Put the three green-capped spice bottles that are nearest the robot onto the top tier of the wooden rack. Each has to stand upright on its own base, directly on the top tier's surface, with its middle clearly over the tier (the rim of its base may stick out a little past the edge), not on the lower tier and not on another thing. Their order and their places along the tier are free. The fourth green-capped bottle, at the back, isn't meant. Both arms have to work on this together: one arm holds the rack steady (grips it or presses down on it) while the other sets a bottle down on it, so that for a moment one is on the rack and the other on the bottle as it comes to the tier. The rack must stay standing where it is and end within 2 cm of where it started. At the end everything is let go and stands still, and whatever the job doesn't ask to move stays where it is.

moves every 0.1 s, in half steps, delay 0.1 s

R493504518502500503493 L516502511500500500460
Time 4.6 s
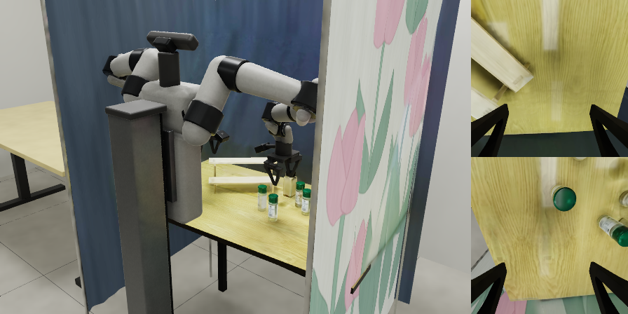C520 R540647593502600501565498576089e546559516 L471646653502600501435502424089e394560647

R491504537506502505492 L532504518502502499460
R476510567514504515480 L548520539515502496460
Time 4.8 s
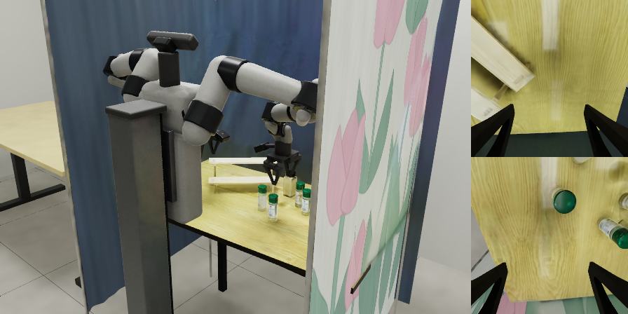C520 R538647595500600502565498576084e546561517 L473646654502600501435502424066e395561647

R471518583520506520485 L556534553528502494460
R462528601525508529493e516556543 L546560563541500488460e550550519
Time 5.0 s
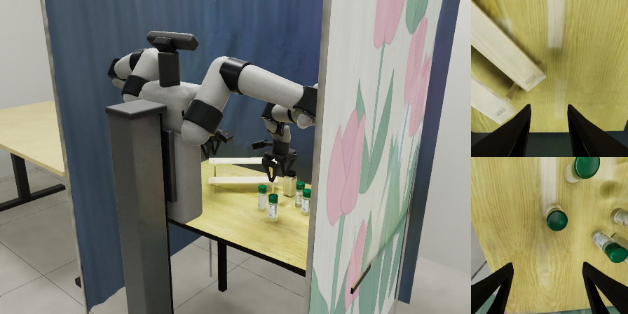C520 R536647600496600506565498576074e547563519 L476647658503600505435505424039e397563649

R452532611530508535500e511566547 L534578560549500488475e545564513
R463528605528508529500 L516582546544500491495
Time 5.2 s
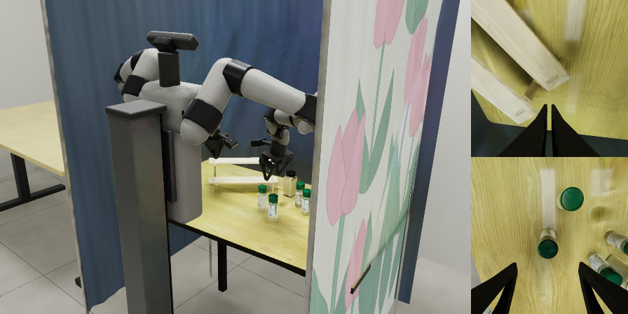C520 R531651612483597517568499573065e549571524 L481655667507597524437523426002e403569651

R466528587520506522500 L513576533535502490500
R475532555511504514500 L507560515522502493500
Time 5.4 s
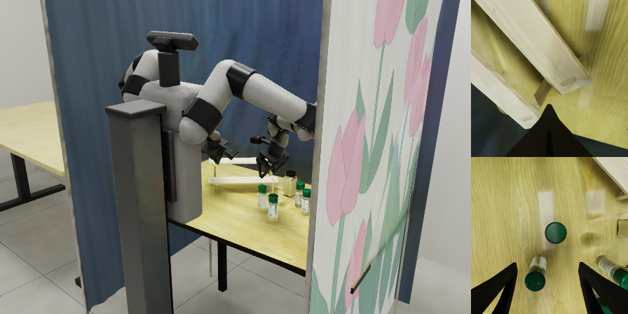C520 R527653622474593526570499572065e550577528 L482662672510592539438536430000e406576652

R487526538506502505500 L502546506515500496500
R499512521 L509520498508502497500
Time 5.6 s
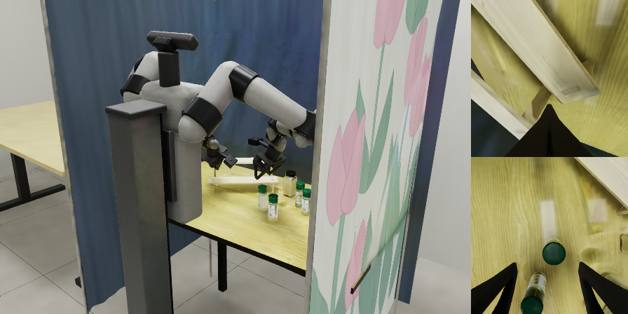C520 R524656626470591528570501571065e550582531 L481669674511589545439541433000e407582651

R509504511 L509504498
R511500507 L507496499
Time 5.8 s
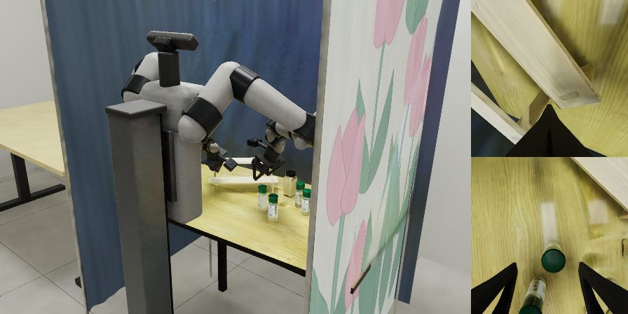C520 R523657627469591529570501572065e549584532 L481671673511588546439543433000e407584651

R512500506 L508496501
R512500506 L508496501
R511500507 L508496501
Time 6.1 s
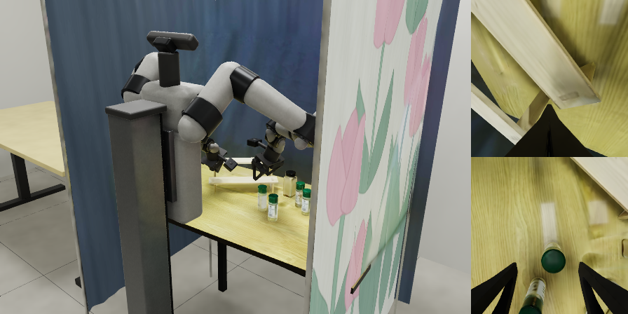C520 R523657627469591529570501571065e549584532 L481671673511588546439543433000e407584651

R508498504 L506498501
R505498504 L504498499
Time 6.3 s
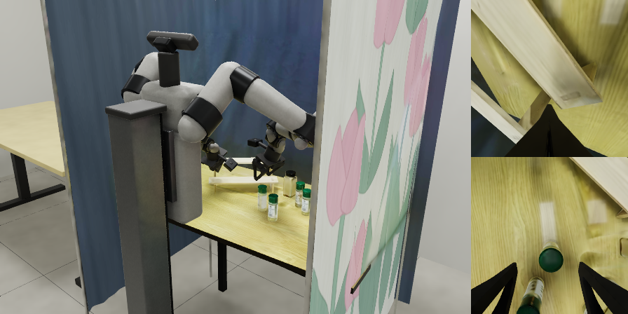C520 R524658628470591529570500571065e549584532 L481670674512588547439543434000e407584651

hold
hold
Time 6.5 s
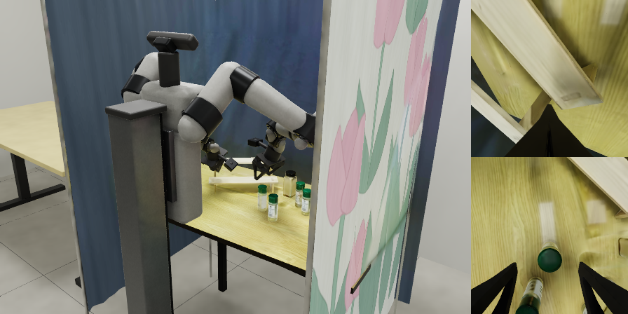C520 R524657628470591529570500571065e549584533 L482670673512588547439543434000e407584651

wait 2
R501514502 L501512502
R501526502 L501522502
R497542500 L500528500
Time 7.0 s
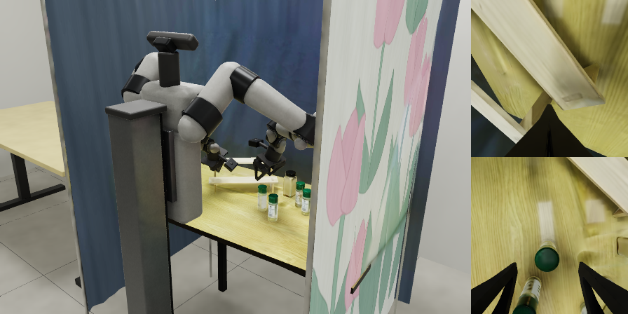C520 R525659628471591530571499571065e549585533 L482671674512587547439544434000e408585651

R493550498 L500530497
R490554497 L502524503
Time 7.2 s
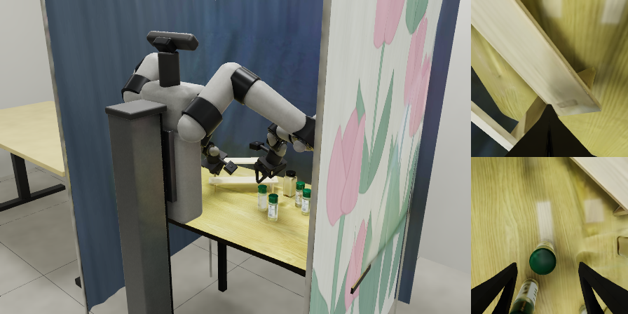C520 R526662629472591531571498570065e549587533 L481674674512588547438543434000e408587651

R488554494 L503520500
R486540495 L502514499
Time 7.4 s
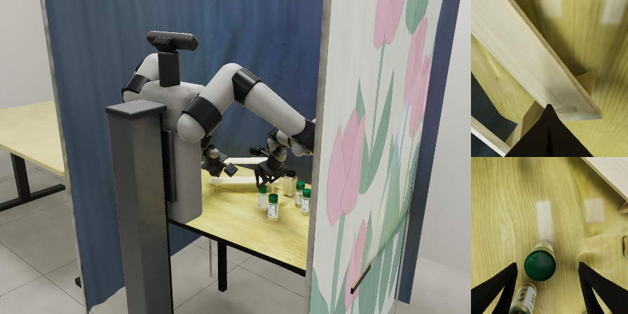C520 R527667629472591531571498570065e548589534 L481676674512588547438543434000e408588650

R489530496 L502512499
R490516497500498503460 L501510502
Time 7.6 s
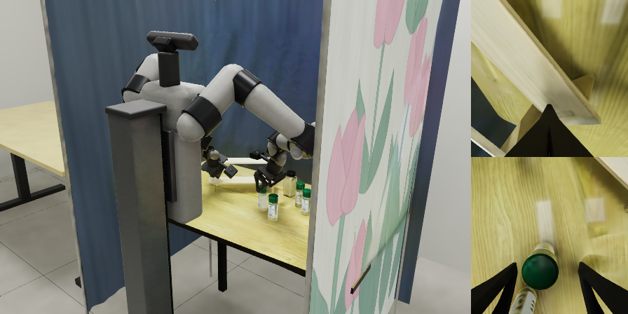C520 R526671629472591530571499570065e548591534 L482678674512588547438543434000e409589650

R490510497500498503460 L502510499
R492506496498500501460 L499508496
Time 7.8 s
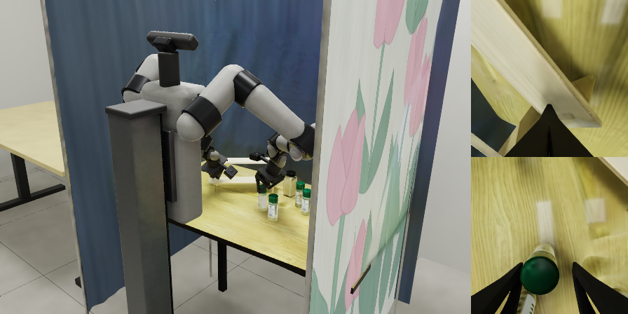C520 R526672629471591531571499570043e547592535 L481679674512588547438543434000e409590650

R494506495498500501468 L498508494
R492504496498498501468 L495510491
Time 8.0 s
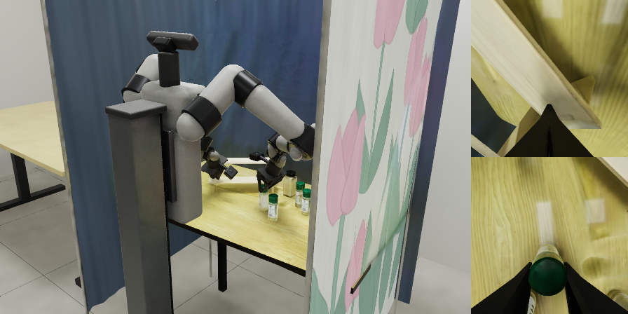C520 R526672629471591531571499570033e547592535 L482679674512587547438544435000e409590650

R492504496498498501468 L493512488
R494506495 L493512488
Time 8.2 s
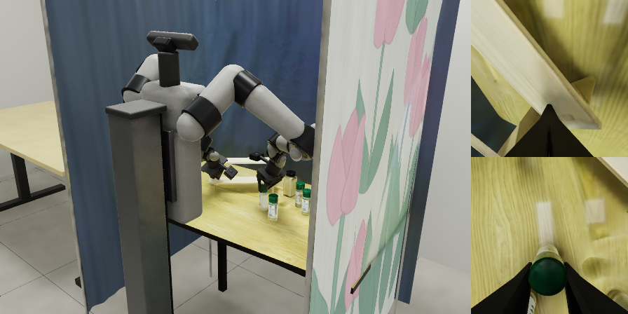C520 R526672629471591531571499570033e547592535 L482679674512587548439545435000e409590650

R494504495 L494510489
R495504494 L495510491
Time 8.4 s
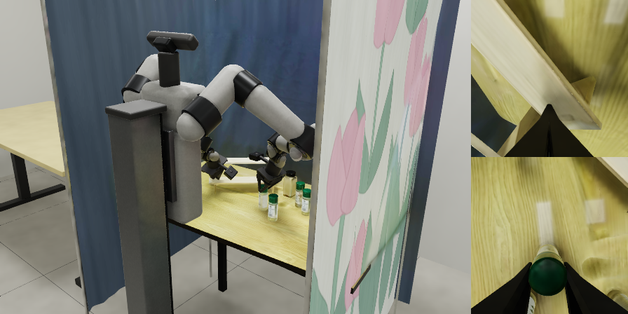C520 R526672629471591531571499571033e547592535 L482679674513587548439545435000e409590650

R494504495 L495510491
R496504495 L495510491
R496504495 L495510491
R496504495 L495510491
R496504495 L495510491
R496484495 L495510491
R495462496 L494510489
R494424505 L495510491
R496392518 L495510491
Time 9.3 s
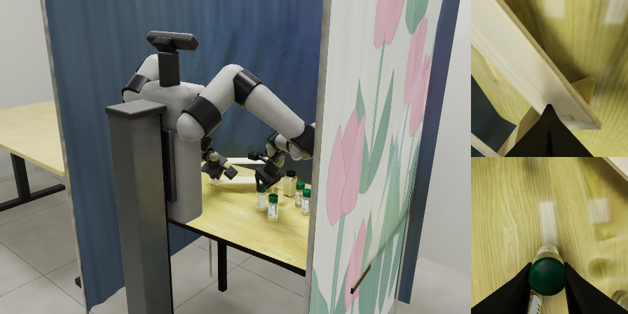C520 R523670628469591528571502571033e548591534 L482679674513587549439545435000e409590650

R495368542 L495510491
R490362556 L495510491
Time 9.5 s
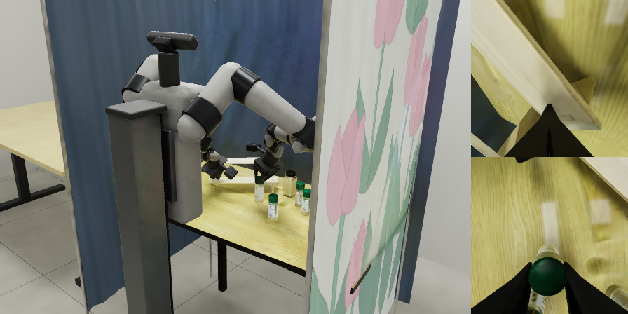C520 R523660629469591528571503571033e549586535 L482679674513587549439545435000e409590650

R477372578 L495510491
R458382599506496501490 L495510491
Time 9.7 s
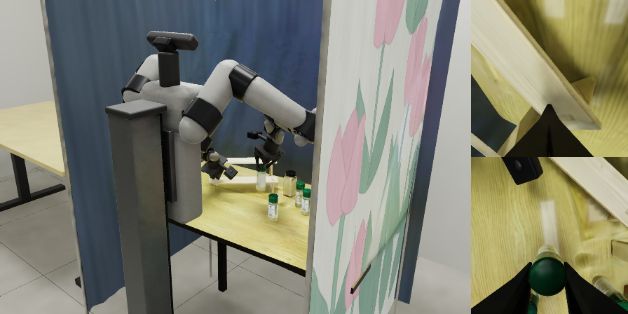C520 R523648634471592527572502570033e550582539 L482679674513587549439545435000e409590650

R448410616506498501490 L495510491
R454432624 L495510491
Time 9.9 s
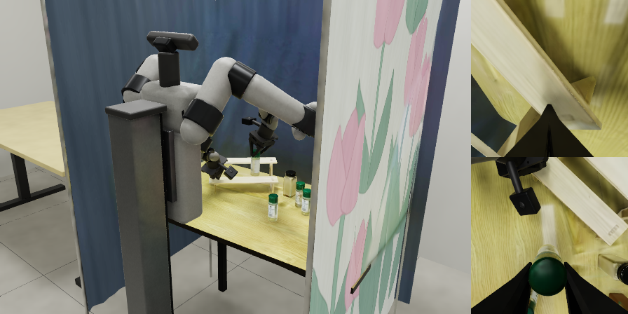C520 R518640641470591528570502571033e549581545 L482679674513587549439545435000e409590650

R442456631 L495510491
R440468635506496501490 L495510491
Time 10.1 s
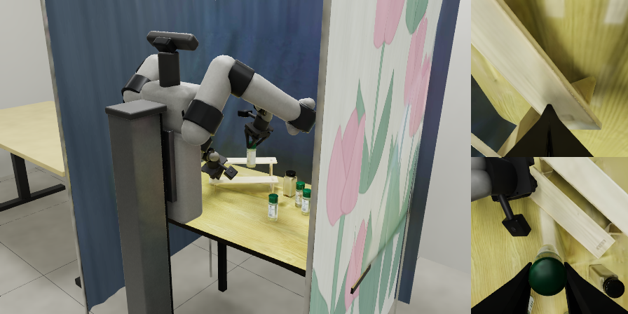C520 R514635655470591528571502570033e546581560 L482679674513587549439545435000e409590650

R439488633 L495510491
R438502629 L495510491
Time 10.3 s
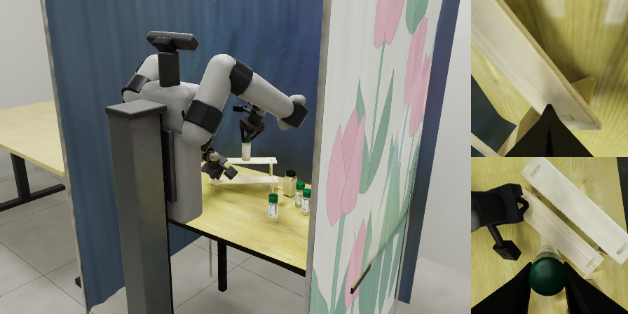C520 R509634668471591528572501570033e540581572 L482679674513587549439545435000e409590650

R440510612 L495510491
R445516596 L495510491
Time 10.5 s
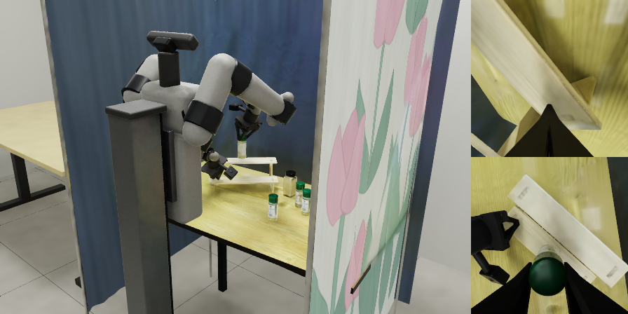C520 R505637680471591529572501570033e532581583 L482679674513587549439545435000e409590650

R462518568 L495510491
R473514546 L495510491
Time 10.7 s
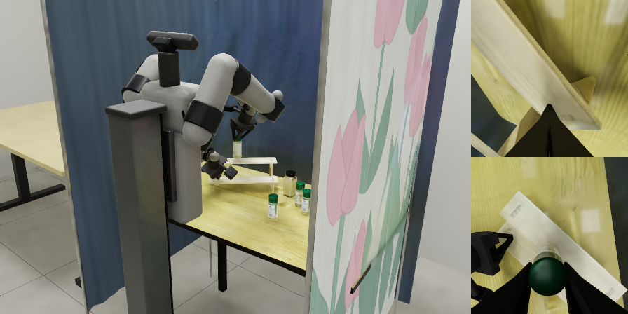C520 R501640688472592528571500571033e525581590 L482679674513587549439545435000e409590650

R481498525 L495510491
R497496510 L495510491
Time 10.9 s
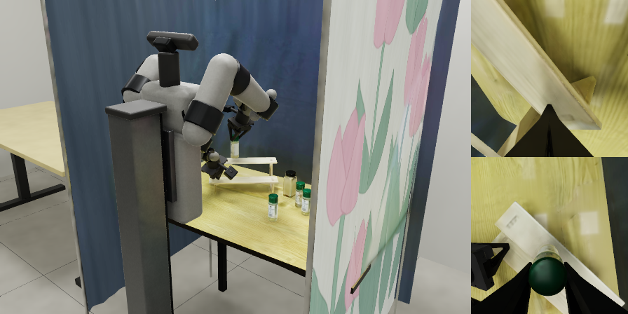C520 R499641691471591529570499571033e521580593 L482679674513587549439545435000e409590650

R498490507 L495510491
R499490506 L495510491
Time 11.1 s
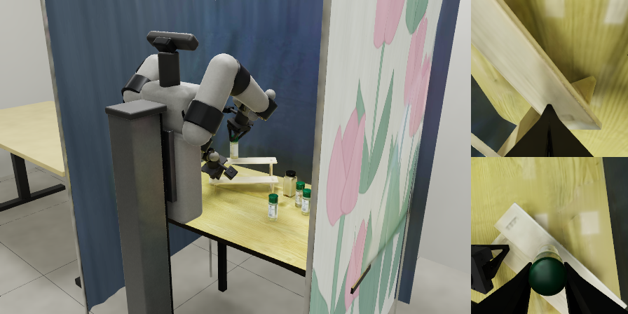C520 R498642692471591529570500571033e520581593 L482679674513587549439545435000e409590650

R502490506 L495510491
R502490506 L495510491
R501492504 L495510491
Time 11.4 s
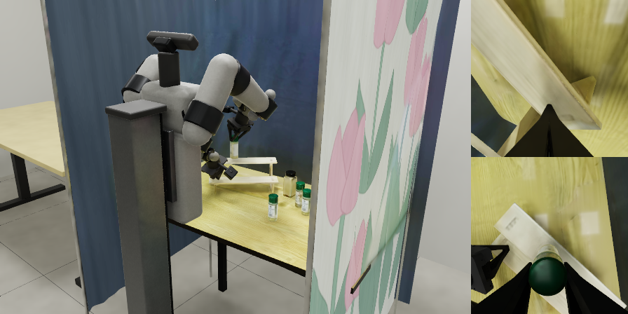C520 R498641692471591529570500571033e520581593 L482679674513587549439545435000e409590650

R500494503 L495510491
R500496503 L495510491
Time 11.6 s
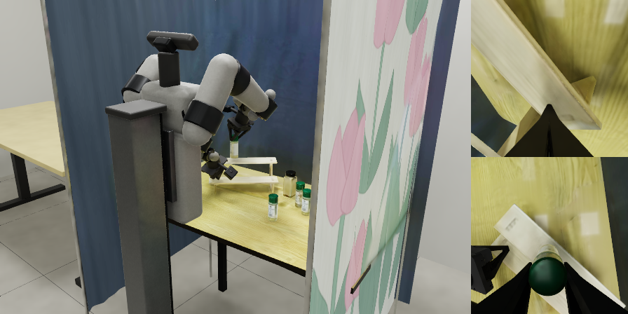C520 R498641692471591530570500571033e520581593 L482679674513587549439545435000e409590650

L495510491
L495510491
R500506500 L495510491
R500514500 L495510491
R500516500 L495510491
R502518499 L495510491
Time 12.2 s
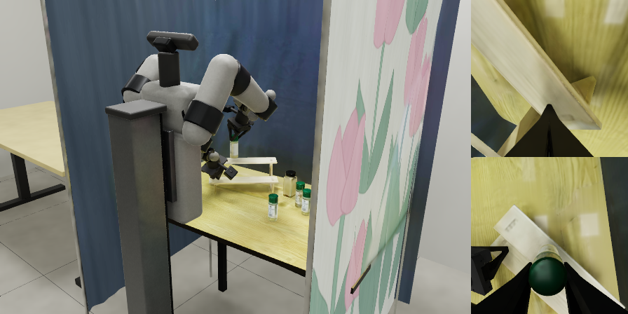C520 R498642692470591530570500571033e520581593 L482679674513587549439545435000e409590650

R500514500 L495510491
R498512501 L494510489
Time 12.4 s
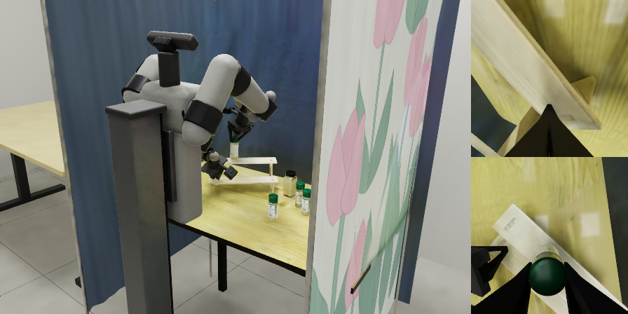C520 R498643692470591530570500571033e520582593 L482679674513587549439545435000e409590650

R498512501 L495510491
R500514500 L495510491
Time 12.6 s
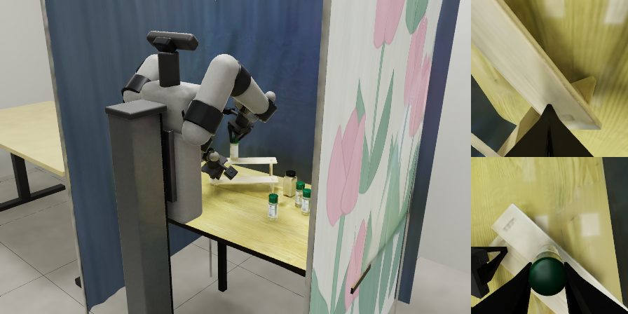C520 R498644692470591530570500571033e520582593 L482679674513586549439545435000e409590650

R500512500 L495510491
R500512497 L495510491
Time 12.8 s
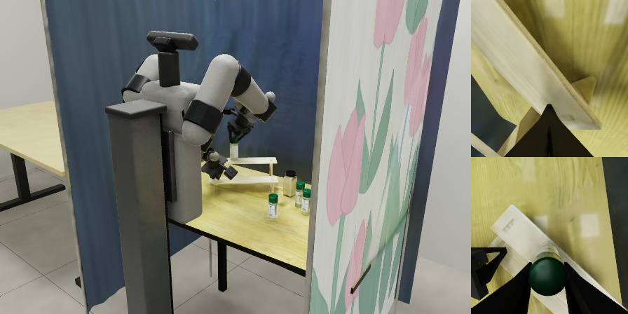C520 R498644693470591530570500571033e520582594 L482679674513586549439545435000e409590650

R502512496 L495510491
R502510496 L495510491
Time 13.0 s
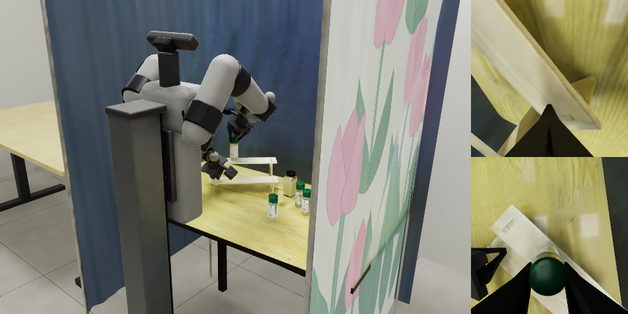C520 R498644693470590530570499571033e520582594 L482679674513586549439545435000e409590650

R500510497 L495510491
R500510497 L495510491
R500508497 L495510491
R503510498 L494510489
R503508498499502498528 L495510491
R502508496499502498529 L495510491
R502506496499502498526 L495510491
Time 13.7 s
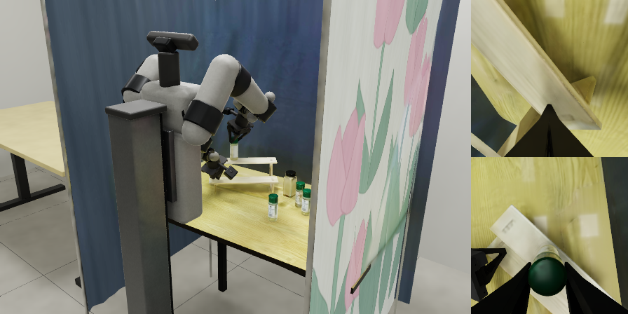C520 R498644693470590530570499571044e520582594 L482679674513586549439545435000e409590650

R500498497500500500507 L495510491
R512480486 L495510491
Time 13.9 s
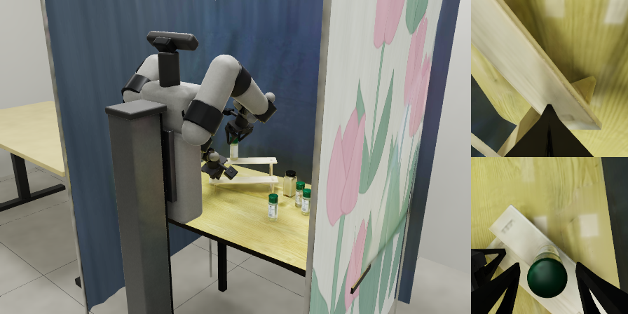C520 R498644693470590531570499571060e520583593 L482679674513586549439545435000e409590650

R523462474 L495510491
R543458444 L495510491
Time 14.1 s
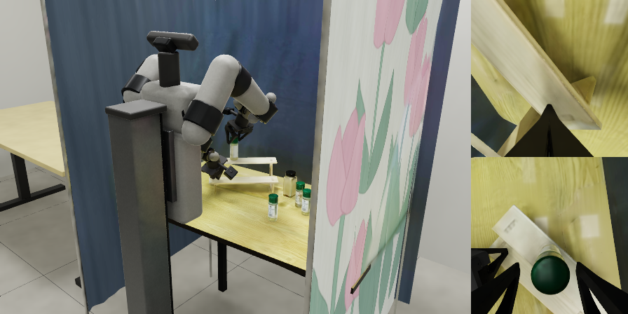C520 R498644692469590531570500571060e521583593 L482679674513586549439545435000e409590650

R557456423 L495510491
R560486395 L495510491
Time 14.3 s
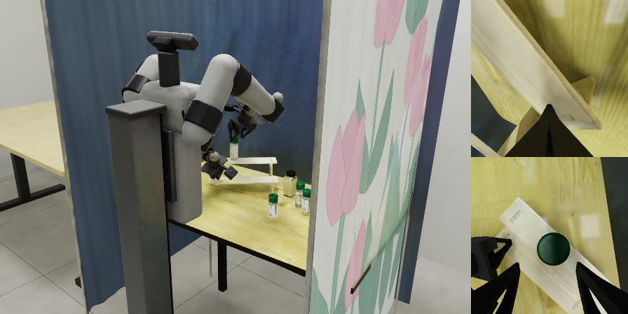C520 R502638686468590531570500571060e528582587 L482679674513586549439545435000e409590650

R561516377 L495510491
R557534367 L495510491
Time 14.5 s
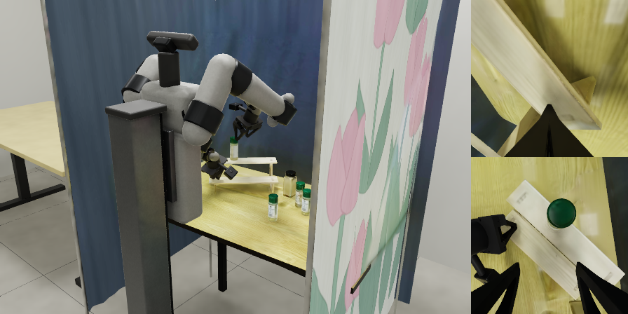C520 R507636676469590532570498572060e536582577 L482679674513586549439545435000e409590650

R554544361494502499500 L495510491
R554540364494502499505 L495510491
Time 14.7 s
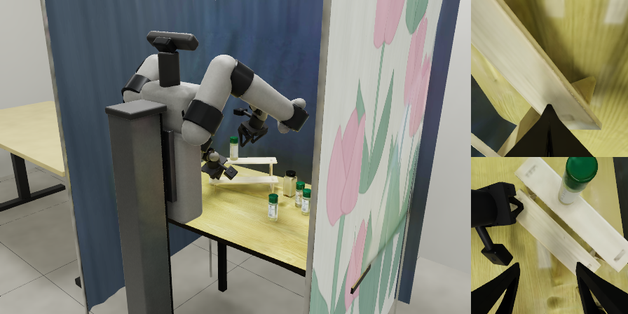C520 R513639663470590531570499571060e543583566 L482679674513586549439545435000e409590650

R550534365497502500505 L494510489
R547534365498500501505 L495510491
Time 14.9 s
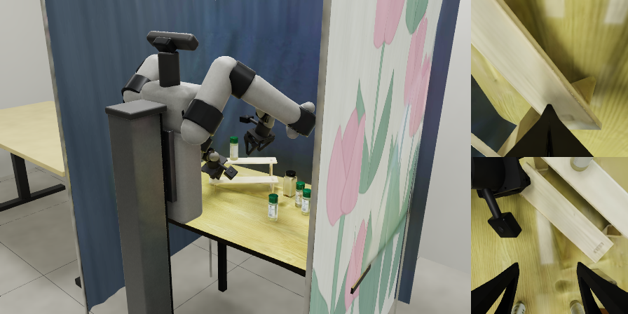C520 R518642651470590531570499571063e547583553 L482679674513586549439545435000e409590650

R547536362 L495510491
R549538364 L495510491
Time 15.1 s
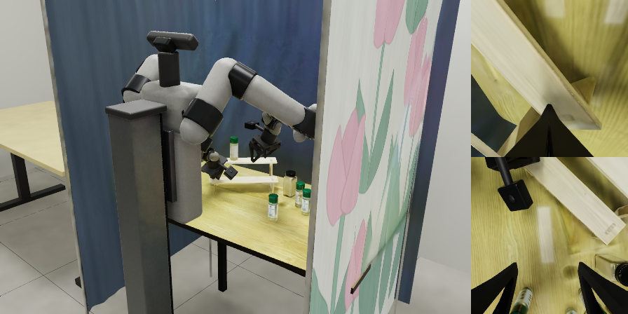C520 R523646638470590531570499571065e550581540 L482679674513586549439545435000e409590650

R545536366 L495510491
R536544383 L495510491
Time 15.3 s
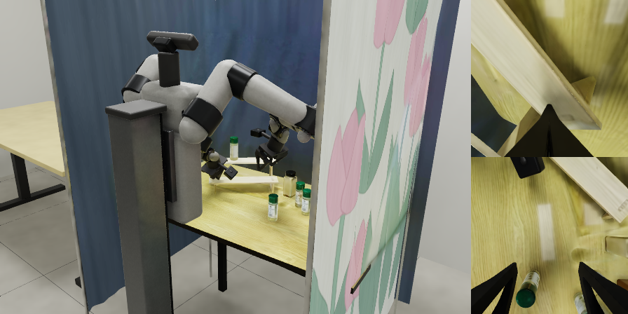C520 R528649625470590531570499571065e550577528 L482679674513586549439545435000e409590650

R531550403 L495510491
R516550439 L495510491
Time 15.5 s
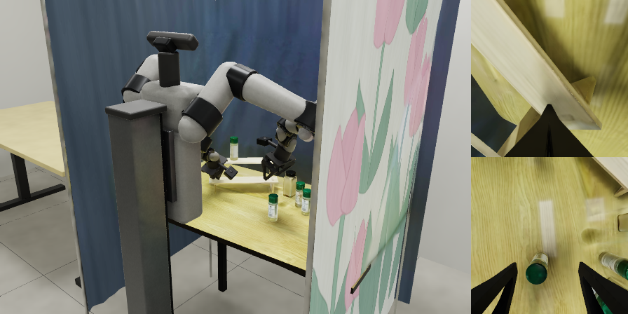C520 R533654614471591530571499571065e549572519 L482679674513586549439545435000e409590650

R504544469 L495510491
R497524492 L495510491
